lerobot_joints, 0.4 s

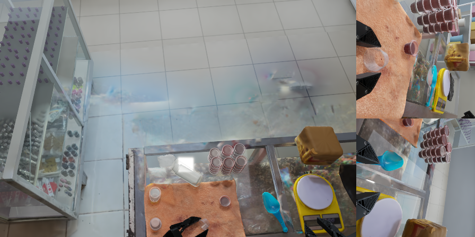R joints 48 -16 -59 -137 -21 35 59, 261 -443 148, 74 31 -60, 39 -92 2, 49. L joints 23 31 -33 -130 0 23 -15, 268 -61 28, 48 -77 -43, -85 -53 0, 44. Camera 75 42 1258, 48 0 -88, 1 -100 1
{"right_j1.pos": 48.5, "right_j2.pos": -15.5, "right_j3.pos": -59.2, "right_j4.pos": -137.0, "right_j5.pos": -21.4, "right_j6.pos": 34.6, "right_j7.pos": 59.1, "right_grip.pos": 47, "left_j1.pos": 22.8, "left_j2.pos": 31.2, "left_j3.pos": -33.4, "left_j4.pos": -129.9, "left_j5.pos": 0.3, "left_j6.pos": 23.2, "left_j7.pos": -15.4, "left_grip.pos": 43}

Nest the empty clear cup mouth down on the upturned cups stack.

{"right_j1.pos": 48.5, "right_j2.pos": -15.5, "right_j3.pos": -59.2, "right_j4.pos": -137.0, "right_j5.pos": -21.4, "right_j6.pos": 34.6, "right_j7.pos": 59.1, "right_grip.pos": 46, "left_j1.pos": 23.0, "left_j2.pos": 31.8, "left_j3.pos": -32.8, "left_j4.pos": -133.6, "left_j5.pos": 1.0, "left_j6.pos": 26.7, "left_j7.pos": -15.6, "left_grip.pos": 39}
